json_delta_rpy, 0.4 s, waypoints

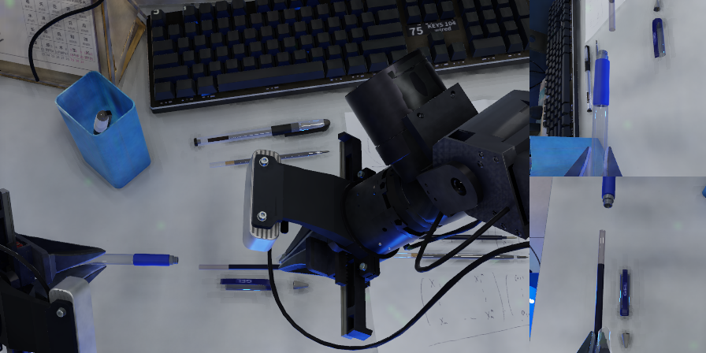R 283 14 100, 1 65 -76, 100 -3 -2, 3. L 288 189 98, 56 -68 -47, -62 3 -78, 9. Camera -5 0 715, 52 5 -85, 1 -100 -6

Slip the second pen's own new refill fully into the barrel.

{"right": {"position": {"x": 3.3, "y": 7.3, "z": 3.8}, "rotation": {"roll": 1.3, "pitch": -1.0, "yaw": 0.6}, "grip": 0.00}, "left": {"position": {"x": 0.4, "y": 0.3, "z": 0.2}, "rotation": {"roll": -0.4, "pitch": 0.3, "yaw": 0.1}, "grip": 0.00}}
